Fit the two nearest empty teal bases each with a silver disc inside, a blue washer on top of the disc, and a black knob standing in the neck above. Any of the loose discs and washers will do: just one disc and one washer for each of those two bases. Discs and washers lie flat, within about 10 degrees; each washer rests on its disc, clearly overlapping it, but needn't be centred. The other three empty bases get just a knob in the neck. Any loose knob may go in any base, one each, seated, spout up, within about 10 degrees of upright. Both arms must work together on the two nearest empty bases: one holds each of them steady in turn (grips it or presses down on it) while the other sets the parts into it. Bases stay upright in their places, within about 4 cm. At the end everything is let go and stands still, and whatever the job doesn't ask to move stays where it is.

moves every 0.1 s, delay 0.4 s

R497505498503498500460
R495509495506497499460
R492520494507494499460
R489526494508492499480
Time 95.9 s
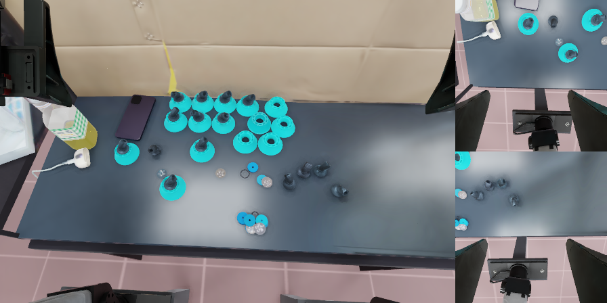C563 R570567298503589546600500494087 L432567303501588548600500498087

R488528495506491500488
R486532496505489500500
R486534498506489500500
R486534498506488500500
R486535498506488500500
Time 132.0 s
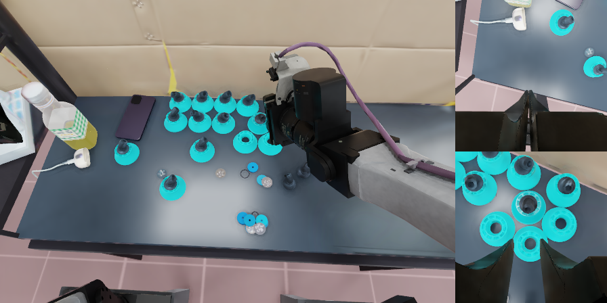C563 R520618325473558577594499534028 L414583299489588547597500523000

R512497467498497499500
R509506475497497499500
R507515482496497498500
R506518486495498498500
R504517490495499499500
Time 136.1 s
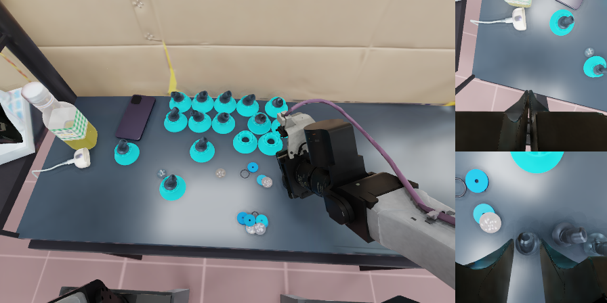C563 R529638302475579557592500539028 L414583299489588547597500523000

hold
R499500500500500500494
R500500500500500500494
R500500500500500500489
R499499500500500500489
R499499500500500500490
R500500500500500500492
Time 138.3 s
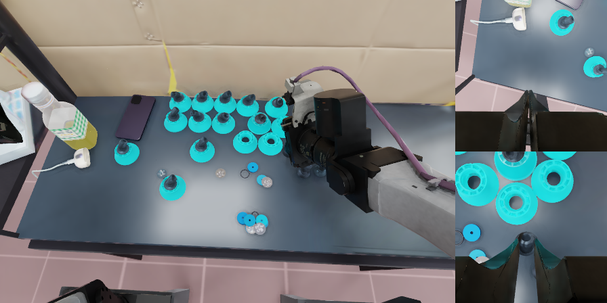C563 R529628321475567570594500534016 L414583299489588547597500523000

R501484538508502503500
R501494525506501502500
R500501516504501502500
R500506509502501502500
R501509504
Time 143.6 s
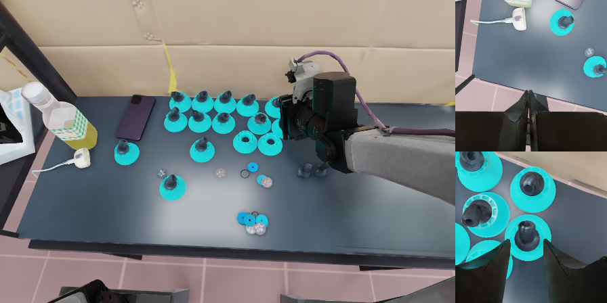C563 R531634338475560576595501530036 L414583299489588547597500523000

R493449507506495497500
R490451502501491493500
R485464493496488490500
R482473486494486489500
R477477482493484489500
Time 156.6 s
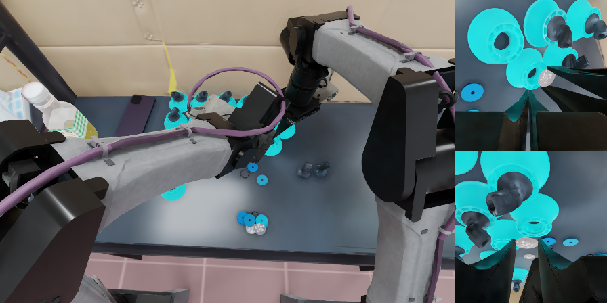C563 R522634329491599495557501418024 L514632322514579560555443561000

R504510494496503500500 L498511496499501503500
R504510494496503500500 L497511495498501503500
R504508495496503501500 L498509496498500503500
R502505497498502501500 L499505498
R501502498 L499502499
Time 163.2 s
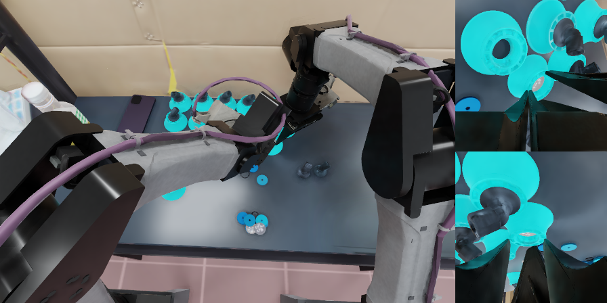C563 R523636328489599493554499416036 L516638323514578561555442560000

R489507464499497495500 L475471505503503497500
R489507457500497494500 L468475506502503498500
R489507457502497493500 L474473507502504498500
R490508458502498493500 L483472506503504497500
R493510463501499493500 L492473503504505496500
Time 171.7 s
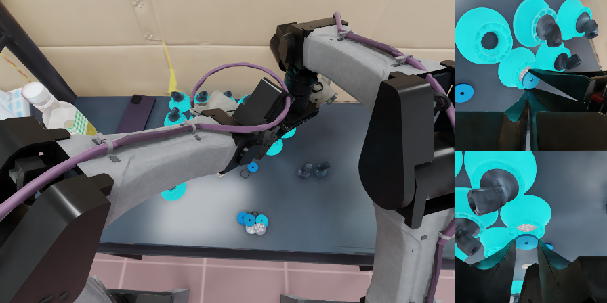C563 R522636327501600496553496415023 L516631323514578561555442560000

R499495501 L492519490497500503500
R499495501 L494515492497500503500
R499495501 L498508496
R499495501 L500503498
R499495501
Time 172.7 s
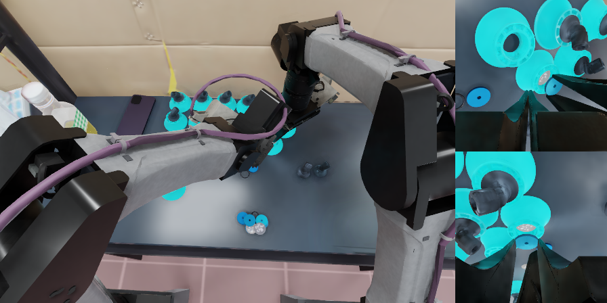C563 R523635327501600497553497415023 L514636321512580559557446562000

R500503502 L501500503501500499500
R501506503 L503500505502500498500
R501508502499500500500 L503500507502500498500
R501510500 L502500508502499498500
R501510499 L501502507
R501510499 L500503506
R502510498497500500500 L499506504
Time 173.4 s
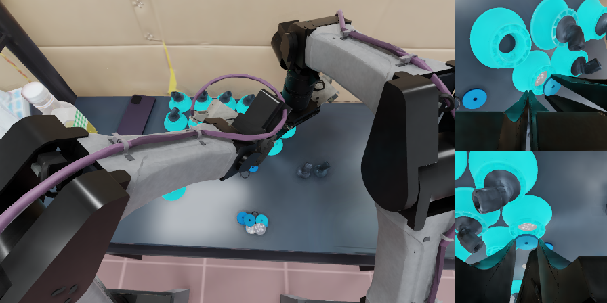C563 R523635327501600498553498415023 L515636322513579560556444561000

R502510498497500500500 L498507503500499501500
R502510498497500500500 L497506502
R502510498497500500500 L497504502
R501510498497500500500 L497504502
R501510498497500500500 L497504502
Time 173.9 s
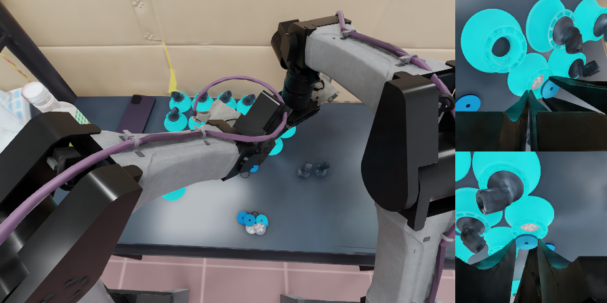C563 R523635328501600498553498415023 L516638323514578561555443560000

R500509498497500500500 L497504502
R500505498 L497503502
L497503501
L497503501
L498503501
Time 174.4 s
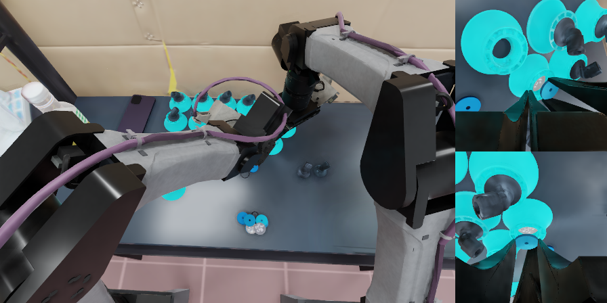C563 R523637328501600497553496415023 L516638323514578562555442560000

L498503500
R499499501 L499503500
R499499501 L499503500
L499503499
L499503499
R499499501500500500514 L499503500
R499499501500500500505 L498503500
R499499502 L499503499
L499503499
L499503499
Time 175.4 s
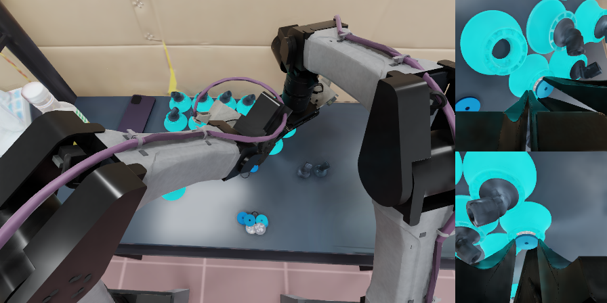C563 R523637327501600496553496415027 L516638324514578562555442560000

L499503500
L499503499
R500486501504500500500 L499502499
R501472503508500500500 L499503500
R512468495510501498500 L499503500
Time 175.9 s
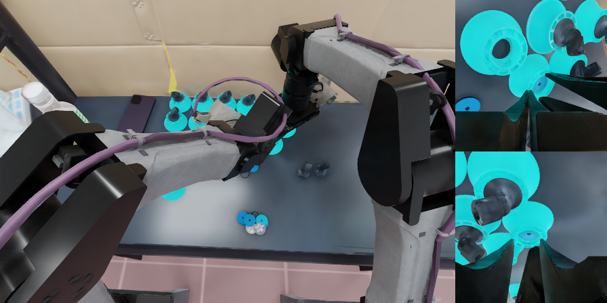C563 R523637328501600497553497415028 L516638324514578562555442560000

R524464487512501495500 L499503499
R526470486510501495500 L499503499
R533478483509501493500 L499503499
R537486479508501492500 L498503500
R541487472508501490500 L499503500
R531486481507501492500 L499503499
R532487481507500491500 L499503499
R535491479508500491500 L499503499
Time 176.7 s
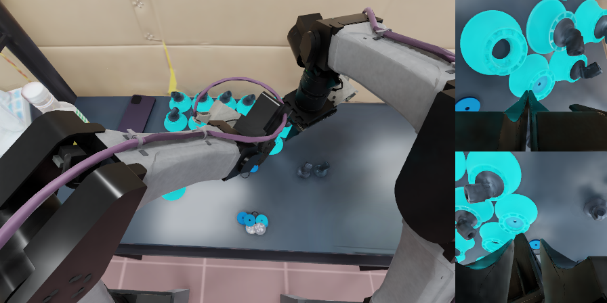C563 R531629323503600506552503414028 L516638324514578562555442560000

R539492474507500491500 L499503500
R531491481506500492500 L499503499
R525496485506500492500 L499502499
R522503485506500492500 L499503499
R520504484504500492500 L499503500
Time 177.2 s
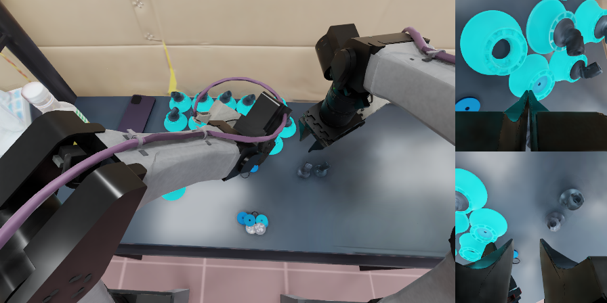C563 R543626315510598514550507414028 L516638324514577562555442560000

R516504488502500494500 L498503500
R510506493501500495500 L499503499
R508508494500500496500 L499503499
R507509493499500496500 L499503499
R507510493499500496500 L499503499
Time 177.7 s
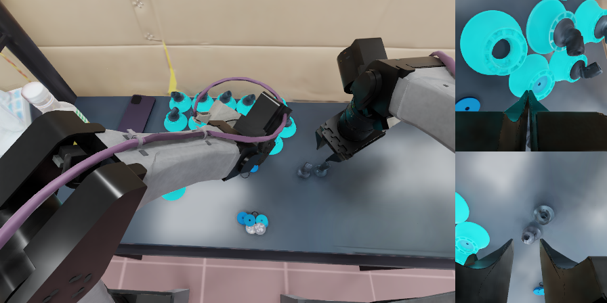C563 R549628312515597519550509414028 L516638324514577562555442560000

R507513492498500496500 L498503499
R506515492497500497500 L499503499
R506514491496500497500 L499503499
R506511492497500497500 L499503499
R506508492498501497500 L498503499
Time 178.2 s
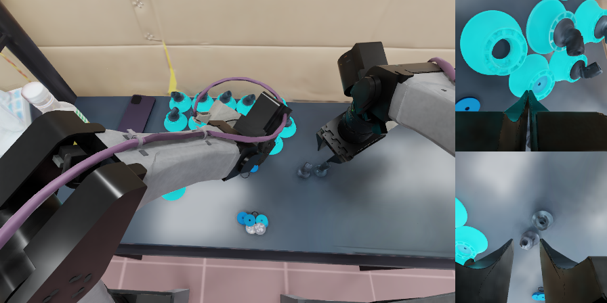C563 R550629312516597520551509414028 L516638324514577562555442560000

R506506493499501497500 L499503499
R506506493499501497500 L499503499
R506506493499501497500 L499503499
R506506493499501497500 L499503499
R505503494 L498503499
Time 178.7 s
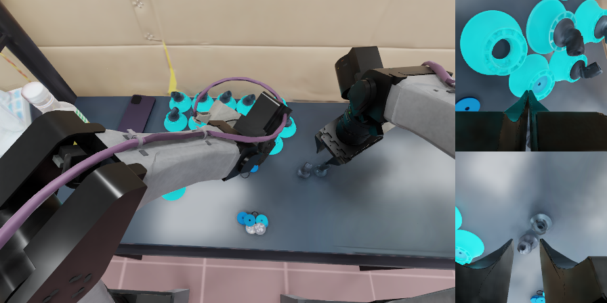C563 R550631311516597518551507414028 L516638324514577562555442560000

R504500498 L498503500
R502499499 L499503499
R501498500 L499503499
R500498500 L499503499
R499497501 L499503499
R499496501 L498503499
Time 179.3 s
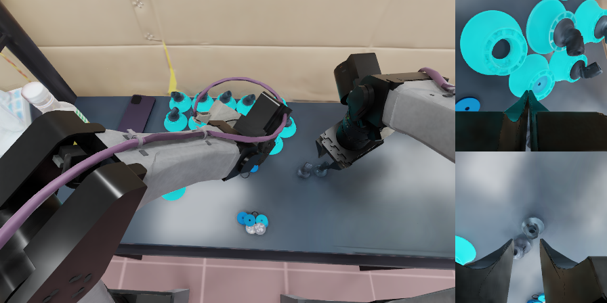C563 R552634310519597516551505414028 L516638324514577562555442560000

R499496501 L499503499
R499497501 L499503499
R499498501 L499503499
L499503499
L499503499
R500505499498500500500 L499503499
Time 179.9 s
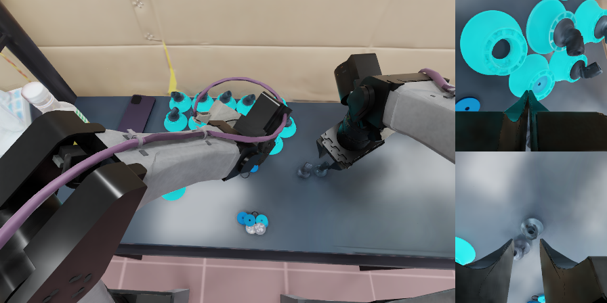C563 R552633309519597517551505414028 L516638324514577562555442560000

R500509499497500500500 L498502500
R500512498496500500500 L499503500
R500514498495500500500 L499503499
R500517497494500500500 L499503499
R500518497494500500500 L499503499
R500518497494500500500 L499503499
R500518497494500500500 L498503499
R500515498495500500500 L498503500
R500512498496500500500 L499503499
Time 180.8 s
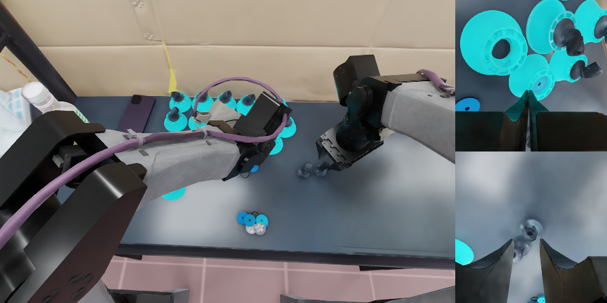C563 R552635309519597515551503414028 L516638324514577562555442560000

R500510499497500500500 L499503499
R500509499497500500500 L499503499
R500509499497500500500 L499503499
R500509498497500500500 L499503499
R500507499 L499503499
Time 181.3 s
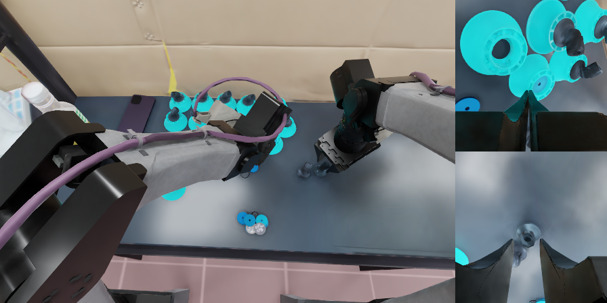C563 R552637309520597513551501414028 L516638324514577562555442560000

R500504500 L499503499
R500502500 L498503499
L498503499
L499503499
L499503499
R500500500500500500494 L499503499
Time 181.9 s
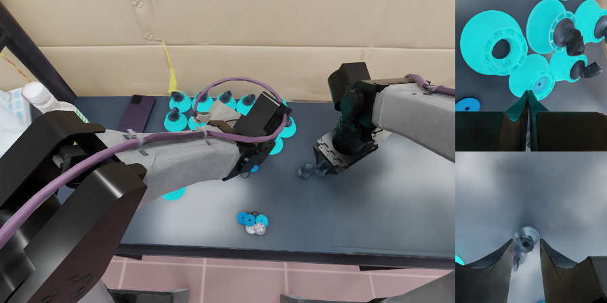C563 R552640308520598510551499414028 L516638324514577562555442560000

R500500500500500500494 L498503499
R500500501500500500489 L499503499
R500500500500500500489 L499503499
R500500500500500500490 L499503499
R500500501500500500492 L499503499
R500500501500500500495 L499503499
R500500501500500500495 L498503499
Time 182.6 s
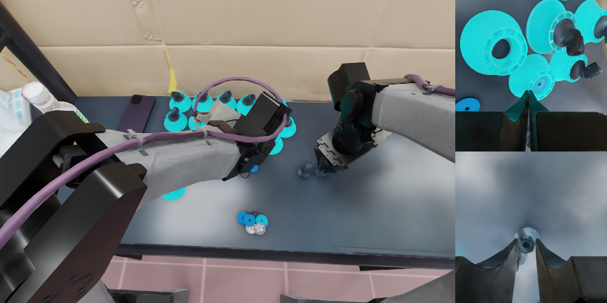C563 R552640308520598510551498414016 L516638324514577562555442560000

R499486505505500500504 L498503499
R499473509510500501500 L499503499
R494457517512499503500 L499503499
R489443524513499505500 L499503499
R477449530508498507500 L499503499
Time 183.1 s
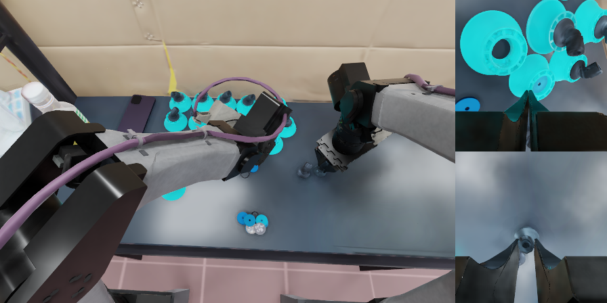C563 R552640308520598510551498414016 L516638324514577562555442560000

R465462529502498509500 L499503499
R462476524499498509500 L498503499
R457487521497497510500 L498503499
R457486521497498510500 L499503499
R455482524498498510500 L499503499
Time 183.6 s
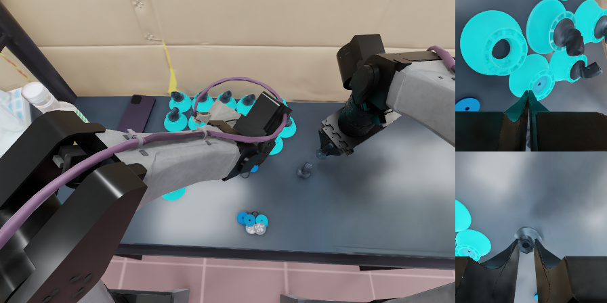C563 R549624316516597518550508414016 L516638324514577562555442560000

R455484524498498510500 L499503499
R457488521498498510500 L498503499
R462491518498499509500 L499503499
R470499512498499508500 L499503499
R477505508498499507500 L499503499
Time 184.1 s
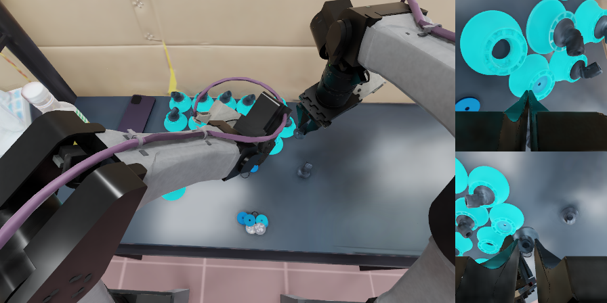C563 R535620325507599512553506415016 L516638324514577562555442560000

R482506503498499506500 L499503499
R486506499497499504500 L499503499
R488504498498499503500 L499503499
R489503497498499503500 L498503499
R489504496498498502500 L498503499
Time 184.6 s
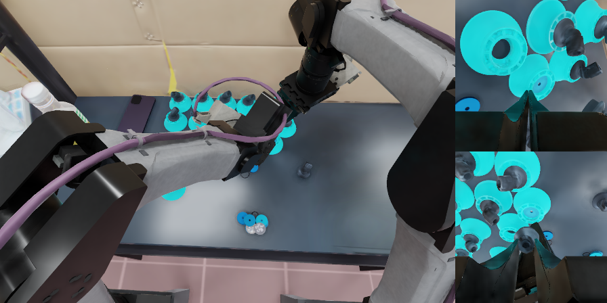C563 R527621330501600508553506415016 L516638324514577562555442560000

R490506496498498502500 L499503499
R490508495497498502500 L499503499
R491507494498499502500 L499503499
R491505494498499502500 L499503499
R491503493498499502500 L499503499
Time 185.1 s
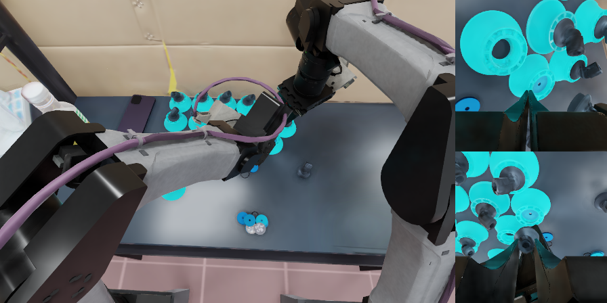C563 R527624330500600505552504415016 L516638324514577562555442560000

R491502494498498502500 L499503499
R491502494498498502500 L499503499
R491502493498498502500 L499503499
R492502494498499502500 L499503499
R495501496 L498503499
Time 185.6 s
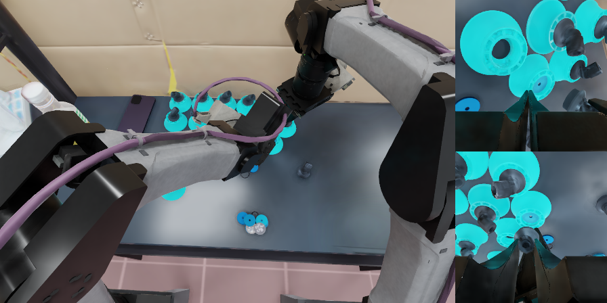C563 R527625330500600505552504415016 L516638324514577562555442560000

R498500499 L498503500
L499503499
L499503499
L499503499
R501504500499500499500 L499503499
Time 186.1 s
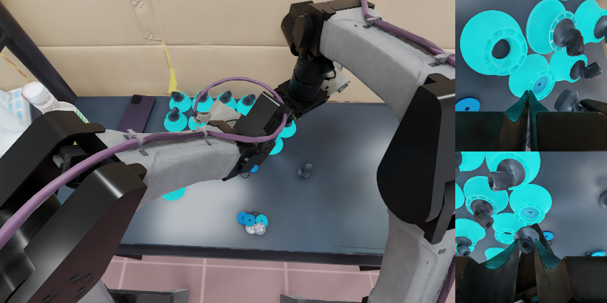C563 R524626329498600504553504415016 L516638324514577562555442560000

R502507501 L499503499
R502511501498500499500 L498503499
R503514501497501499500 L499503499
R503511502 L499503499
R503509502 L499503499
R502508503499500499500 L499503499
R502508502 L499503499
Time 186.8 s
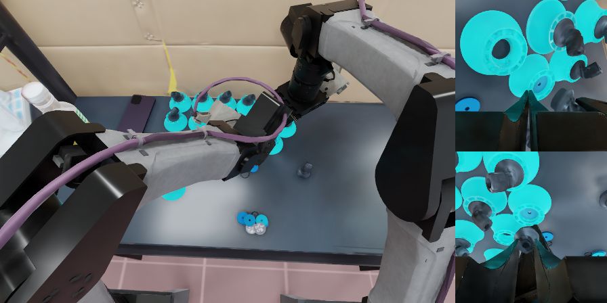C563 R524627328499600502553502415016 L516638324514577562555442560000

R503510502498500499500 L498503499
R503510502 L498503499
R503508503 L499503499
R503505503 L499503499
R503503502 L499503499
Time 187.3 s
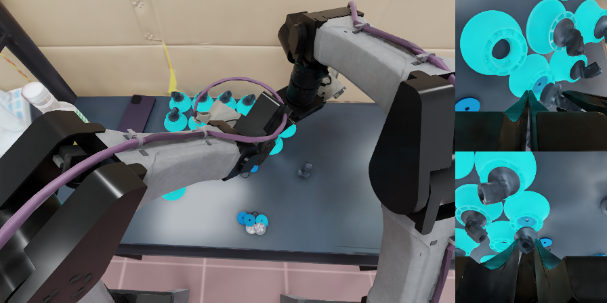C563 R524631328499600499553499415016 L516638324514577562555442560000

R503503501 L499503499
R503503502 L499503499
R502503501 L499503499
R501502501 L499503499
L498503499
L499503499
